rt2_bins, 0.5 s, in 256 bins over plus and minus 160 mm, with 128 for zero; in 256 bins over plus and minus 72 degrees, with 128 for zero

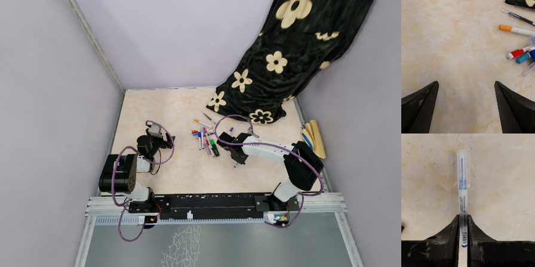R 214 -152 47, 34 -34 -88, -63 -77 5, 11. L 355 240 63, 90 -36 -25, -34 -93 13, 82. Camera -159 27 963, 50 2 -87, -1 -100 -3

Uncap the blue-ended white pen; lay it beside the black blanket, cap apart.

0 144 162 153 142 126 173 255 134 82 146 86 157 131 37
